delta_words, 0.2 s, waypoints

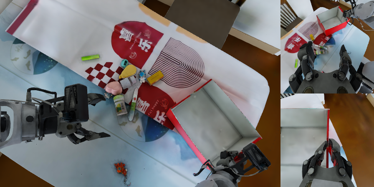R 344 669 -67, 63 63 45, 58 0 -81, 6. L -88 455 42, 84 53 12, 15 -1 -99, 79. Camera 754, 0 97 22, 100 0 0

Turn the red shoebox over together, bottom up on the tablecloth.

R right 1 up 25 away 2 tipaway 0 close 6 L right 0 tipaway 0 close 1
